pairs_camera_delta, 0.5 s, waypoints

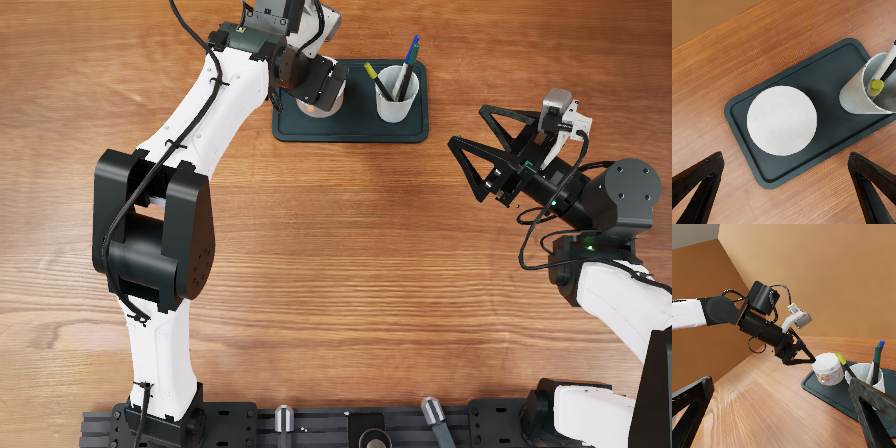R 167 -116 699, -79 -60 16, 52 -51 69, 93. L -41 -229 873, 25 -16 96, 87 47 -15, 93. Camera 881, 0 -32 -95

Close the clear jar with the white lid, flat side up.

R: rotation rx=+0.1 ry=+0.0 rz=+0.0 grip=+1 | L: position x=-6 y=-6 z=-16 rotation rx=+1.5 ry=+0.5 rz=-0.9 grip=+1
